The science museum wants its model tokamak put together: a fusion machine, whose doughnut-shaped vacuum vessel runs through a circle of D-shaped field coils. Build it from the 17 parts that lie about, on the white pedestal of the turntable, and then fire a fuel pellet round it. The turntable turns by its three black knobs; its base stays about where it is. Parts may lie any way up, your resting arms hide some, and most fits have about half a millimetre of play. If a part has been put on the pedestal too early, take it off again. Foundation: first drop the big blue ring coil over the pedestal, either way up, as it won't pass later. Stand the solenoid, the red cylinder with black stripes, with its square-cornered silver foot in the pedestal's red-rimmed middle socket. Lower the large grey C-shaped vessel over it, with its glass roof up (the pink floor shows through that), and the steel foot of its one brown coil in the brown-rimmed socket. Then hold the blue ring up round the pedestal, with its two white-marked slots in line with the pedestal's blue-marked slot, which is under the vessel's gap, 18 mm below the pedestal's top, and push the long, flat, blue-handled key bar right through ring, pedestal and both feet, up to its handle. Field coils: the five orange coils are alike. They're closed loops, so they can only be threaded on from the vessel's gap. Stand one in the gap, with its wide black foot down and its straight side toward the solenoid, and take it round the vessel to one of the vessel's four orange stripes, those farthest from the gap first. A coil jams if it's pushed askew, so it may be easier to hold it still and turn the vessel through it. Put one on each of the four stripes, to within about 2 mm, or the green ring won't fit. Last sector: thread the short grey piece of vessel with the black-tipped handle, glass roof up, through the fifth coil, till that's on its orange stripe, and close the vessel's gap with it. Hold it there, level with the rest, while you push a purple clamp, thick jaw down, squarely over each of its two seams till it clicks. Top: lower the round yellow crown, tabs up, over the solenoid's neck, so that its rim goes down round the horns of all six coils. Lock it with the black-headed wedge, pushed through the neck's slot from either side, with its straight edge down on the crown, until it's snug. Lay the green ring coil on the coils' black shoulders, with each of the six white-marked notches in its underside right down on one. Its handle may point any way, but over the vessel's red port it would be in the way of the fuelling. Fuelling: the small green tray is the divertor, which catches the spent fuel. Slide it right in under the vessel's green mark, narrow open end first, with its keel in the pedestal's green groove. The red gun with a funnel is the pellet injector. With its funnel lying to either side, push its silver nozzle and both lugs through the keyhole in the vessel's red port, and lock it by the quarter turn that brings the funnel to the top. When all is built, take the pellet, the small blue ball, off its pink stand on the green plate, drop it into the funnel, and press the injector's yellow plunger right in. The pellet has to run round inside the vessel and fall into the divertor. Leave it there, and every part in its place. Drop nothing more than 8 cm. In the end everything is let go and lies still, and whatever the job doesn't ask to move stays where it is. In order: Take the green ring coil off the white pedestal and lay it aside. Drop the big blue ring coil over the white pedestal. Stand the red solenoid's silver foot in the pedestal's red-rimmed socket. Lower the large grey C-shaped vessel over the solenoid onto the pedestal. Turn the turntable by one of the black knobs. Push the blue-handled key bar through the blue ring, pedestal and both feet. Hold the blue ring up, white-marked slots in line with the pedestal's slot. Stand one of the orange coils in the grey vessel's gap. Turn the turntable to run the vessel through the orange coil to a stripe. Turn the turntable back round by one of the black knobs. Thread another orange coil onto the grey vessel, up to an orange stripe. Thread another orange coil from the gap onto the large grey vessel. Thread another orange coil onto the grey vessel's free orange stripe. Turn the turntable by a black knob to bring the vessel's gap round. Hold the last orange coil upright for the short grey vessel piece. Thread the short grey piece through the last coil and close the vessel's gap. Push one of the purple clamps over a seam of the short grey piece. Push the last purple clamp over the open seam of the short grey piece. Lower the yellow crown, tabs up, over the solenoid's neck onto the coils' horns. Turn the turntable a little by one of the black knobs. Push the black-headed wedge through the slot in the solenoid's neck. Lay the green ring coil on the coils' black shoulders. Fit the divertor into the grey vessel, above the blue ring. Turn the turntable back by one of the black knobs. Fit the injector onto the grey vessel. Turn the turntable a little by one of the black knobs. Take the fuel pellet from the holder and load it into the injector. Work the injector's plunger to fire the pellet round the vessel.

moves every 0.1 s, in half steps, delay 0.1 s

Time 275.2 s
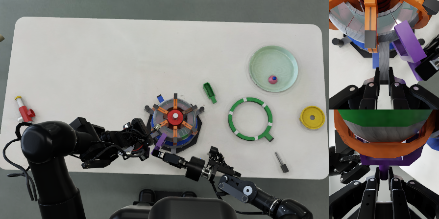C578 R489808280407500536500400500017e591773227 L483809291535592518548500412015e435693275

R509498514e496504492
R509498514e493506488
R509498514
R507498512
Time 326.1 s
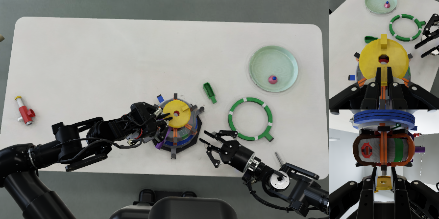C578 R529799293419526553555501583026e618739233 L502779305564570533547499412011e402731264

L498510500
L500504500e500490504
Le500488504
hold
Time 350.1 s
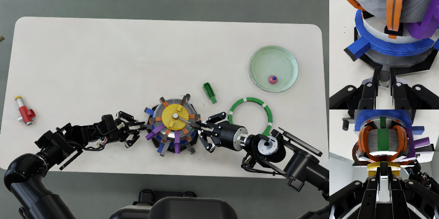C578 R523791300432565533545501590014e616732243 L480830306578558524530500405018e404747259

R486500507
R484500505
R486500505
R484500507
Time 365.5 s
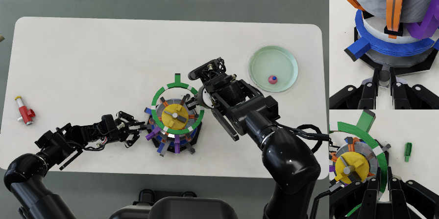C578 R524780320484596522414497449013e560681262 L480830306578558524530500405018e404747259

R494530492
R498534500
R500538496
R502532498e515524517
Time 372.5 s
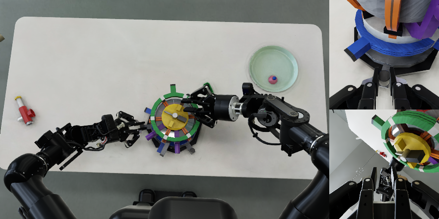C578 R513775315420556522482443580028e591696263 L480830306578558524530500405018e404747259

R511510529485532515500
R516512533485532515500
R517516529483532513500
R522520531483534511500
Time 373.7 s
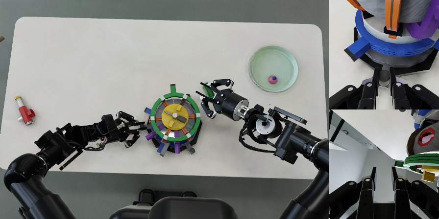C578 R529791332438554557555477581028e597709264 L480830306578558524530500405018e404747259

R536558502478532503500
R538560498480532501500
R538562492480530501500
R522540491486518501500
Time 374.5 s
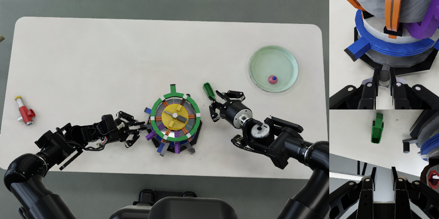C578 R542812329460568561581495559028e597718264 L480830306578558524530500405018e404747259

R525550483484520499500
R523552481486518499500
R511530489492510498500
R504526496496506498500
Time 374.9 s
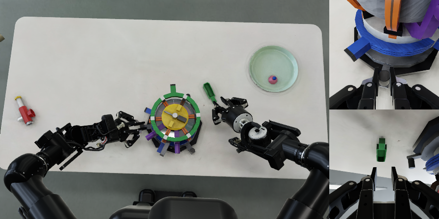C578 R546820326467574559587499549028e597723265 L480830306578558524530500405018e404747259

R500528502496506500500
R500532500494506500500
R500526500
R500522500498502500500
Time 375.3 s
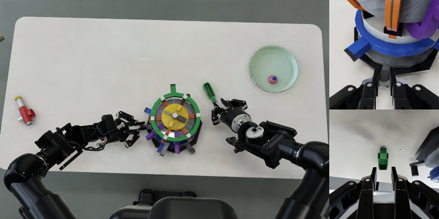C578 R547825327470575558589500546028e595725265 L480830306578558524530500405018e404747259

R500518500498504500500
R498516500
R498516500498502500500
R500516500496502500500
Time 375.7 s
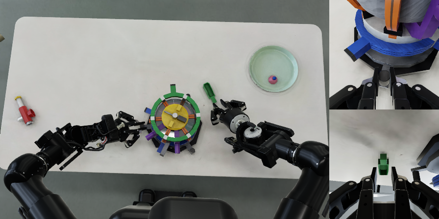C578 R547829327471576558590501544028e594728266 L480830306578558524530500405018e404747259

R500512500
R498506500
hold
hold
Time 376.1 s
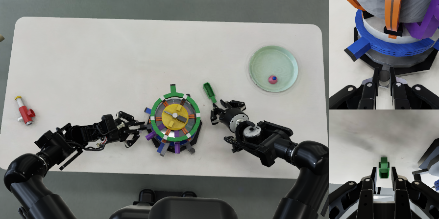C578 R547830327471577557590501544028e593730266 L480830306578558524530500405018e404747259

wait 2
R496514508
R493526518
R491528518
R491524516
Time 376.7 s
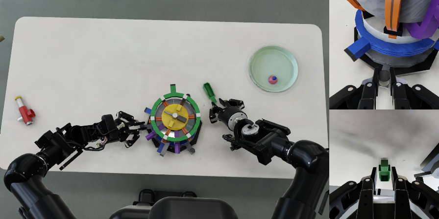C578 R546833330471577557590501543028e591732267 L480830306578558524530500405018e404747259

R493520512
R492516510
R494510504
hold
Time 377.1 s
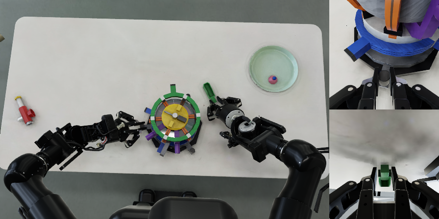C578 R545837332471577557590501543028e588736267 L480830306578558524530500405018e404747259

R500500498500500500471
R500500500500502500471
R500500500500502500483
R500498500500500500486
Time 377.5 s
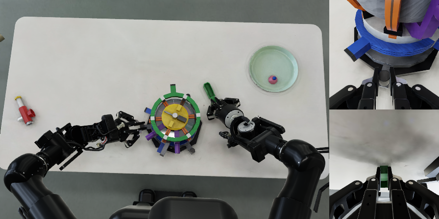C578 R545837332472577557590501543014e587736267 L480830306578558524530500405018e404747259

R500500500500500500486
R500500500500500500486
R502490500
R500482500
R504470504
R502462504
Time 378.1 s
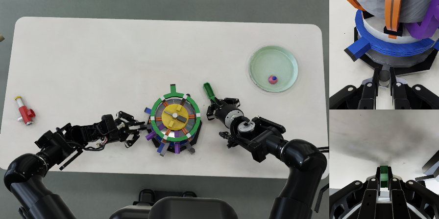C578 R544834331471577557590502543014e588734268 L480830306578558524530500405018e404747259

R504474504
R502490502
hold
hold
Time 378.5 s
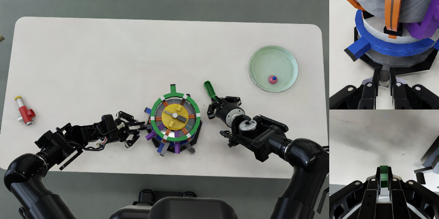C578 R544831332471577557590502543014e590731267 L480830306578558524530500405018e404747259

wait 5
R506486494500494500490
R509470486502488500490
R518460467502478498490
R520458449502470500490
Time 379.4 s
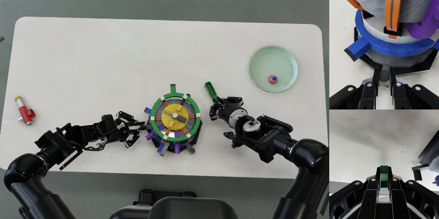C578 R546827329468577555587501549014e593727266 L480830306578558524530500405018e404747259

R521464441502470500490
R519470437502472500490
R510482457502482500490
R508484456500482500490
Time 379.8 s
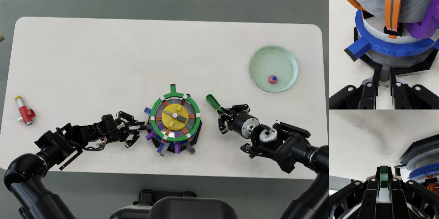C578 R549820317457576548575500566014e602718261 L480830306578558524530500405018e404747259

R503480440500474502490
R508484450500480500490e529484473
R506486450500482500490
R499484436500478502490
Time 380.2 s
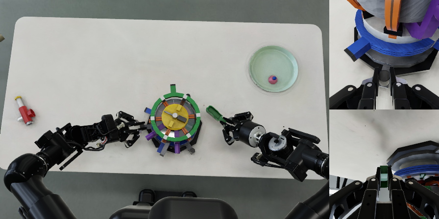C578 R549817306449576541563500578014e607714256 L480830306578558524530500405018e404747259

R501488442498480500490
R497490444498480500490
R493490442500478500490
R495492446500482500490
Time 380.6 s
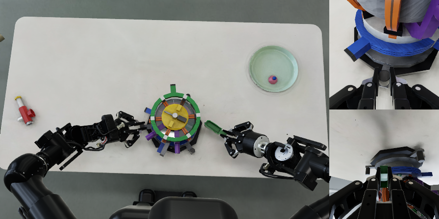C578 R549815293444576532550501587014e610711253 L480830306578558524530500405018e404747259

R496494468500488500490
R486504491
R476510503
R474512503
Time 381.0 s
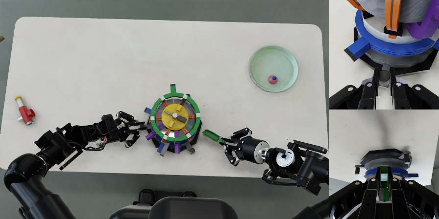C578 R546815290442576529545500589014e610711252 L480830306578558524530500405018e404747259

R480512501498496500490
R484510501
R484508501
R484508501
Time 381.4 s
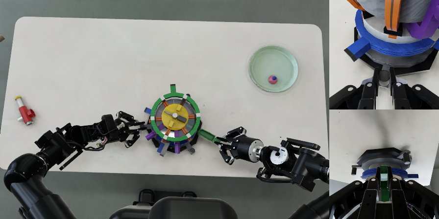C578 R543816291442576528544501590014e608713255 L480830306578558524530500405018e404747259

R484508501
R486508501
R492506500
R496504498
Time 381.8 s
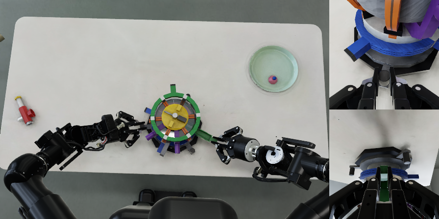C578 R541818291442576528544501590014e606714257 L480830306578558524530500405018e404747259

R498502498
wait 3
R496502500498498500490
hold
R498502502498500498490
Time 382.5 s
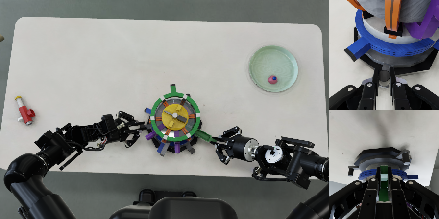C578 R540818291441576527544502590014e606714257 L480830306578558524530500405018e404747259

hold
hold
hold
hold
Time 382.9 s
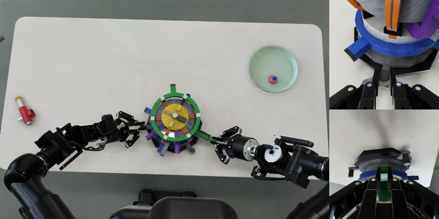C578 R540818291442577526544502590014e605714257 L480830306578558524530500405018e404747259

R494500502
R490500504
R490500506
R490500506
R492500506
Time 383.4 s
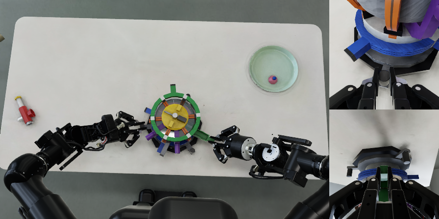C578 R538818292442577526544502590014e605714258 L480830306578558524530500405018e404747259

R492500506
R488500507
R486500507
R486500507
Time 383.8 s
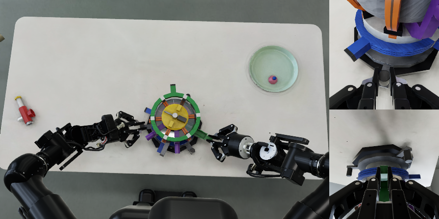C578 R536818293442577526544502590014e603715260 L480830306578558524530500405018e404747259

R486500507
R486500507
R486498507
R486498507
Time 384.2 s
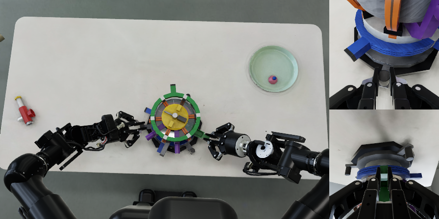C578 R534818294442577526544502590014e602716261 L480830306578558524530500405018e404747259

R484500507
R484500507
R484500507
R490500504
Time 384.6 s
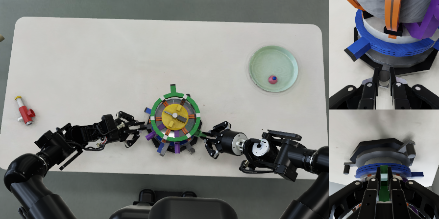C578 R532819296443578526544502590014e600716262 L480830306578558524530500405018e404747259

R494498502
R500500500
hold
R500498500
hold
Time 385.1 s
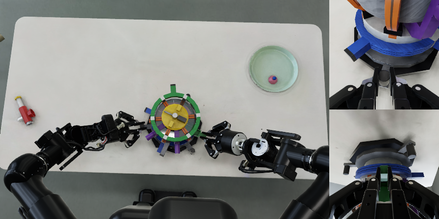C578 R532819296442577526544502590014e600716262 L480830306578558524530500405018e404747259

hold
R502498500
hold
R502500500500500498514
R502500500500500498509
R502500500500500500506
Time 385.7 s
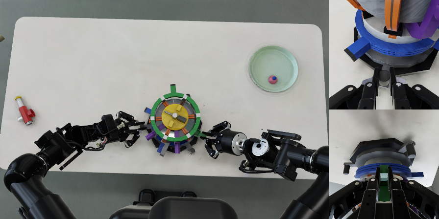C578 R532818296442577526544502590019e600716262 L480830306578558524530500405018e404747259

hold
hold
hold
R512488495
R522474491
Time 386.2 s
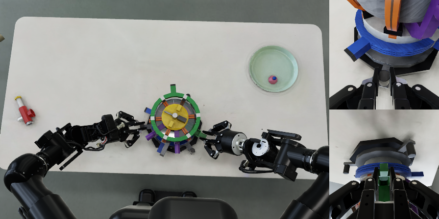C578 R532818295442577526544502590022e601715262 L480830306578558524530500405018e404747259

R525466489
R526464491
R525470489 L501500512500496498500
R527476489 L501498524498492498500
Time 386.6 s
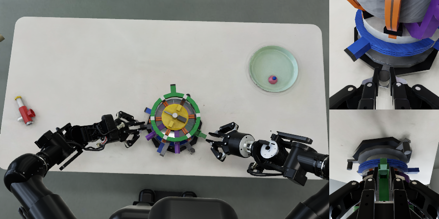C578 R538811293442577526544502590022e606710256 L480830307578558525531500405018e405748259

R529480487 L504498544500488500500
R529480489 L507500556500484500500
R516488493 L513498557502484500500
R504496498 L516498547502486500500
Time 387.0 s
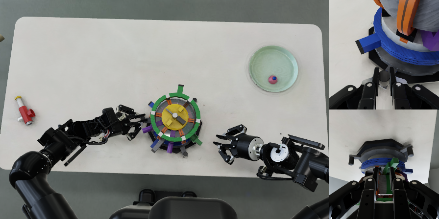C578 R543808290442577526544502590022e609706252 L481830316575558532540499408018e408749261

L514498537500488500500
L509498522500494500500
L509498518500496500500
L511498517500494500500
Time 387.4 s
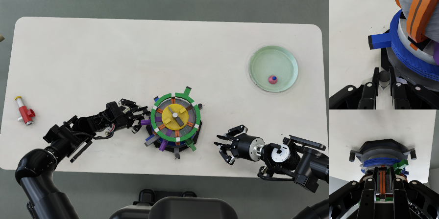C578 R543808290442577526544502590022e609706252 L483830321573558536545499411018e410750262

L511498517500494498500
L511498515500496498500
L511498515500496500500
L511498515500494500500
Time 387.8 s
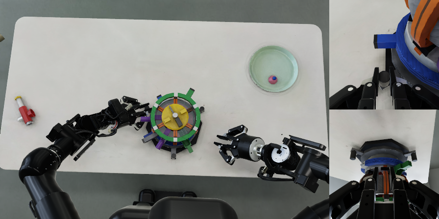C578 R543808290442577526544502590022e609706252 L485830324572558538548499412018e412751263

L509498514
L506498510
L504498506
hold
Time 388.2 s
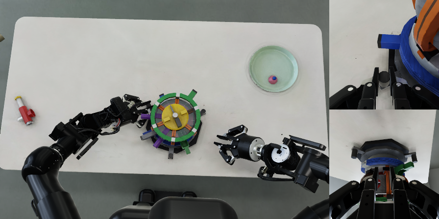C578 R543808290442577526544502590022e609706252 L486830326571558540550499413018e414751264

hold
hold
L500498502502498500509
L500498502502498500509
L500500498500500500506
